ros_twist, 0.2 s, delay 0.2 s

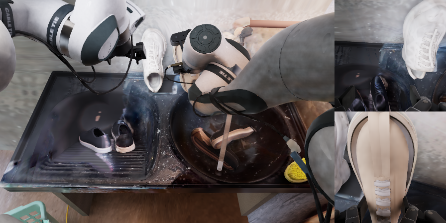R 623 -100 153, 61 -4 -79, 17 -97 18, 59. L 569 137 231, 43 3 -90, 4 -100 -1, 89. Camera -2 7 707, 61 -2 -79, -1 -100 2

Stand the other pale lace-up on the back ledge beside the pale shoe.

right_twist: {linear: {x: 0.020, y: 0.013, z: -0.008}, angular: {x: 0.16, y: -0.08, z: -0.17}}
right_gripper: {position: 0.018}
left_twist: {linear: {x: 0.000, y: 0.000, z: 0.000}, angular: {x: 0.00, y: 0.00, z: 0.00}}
left_gripper: {position: 0.089}
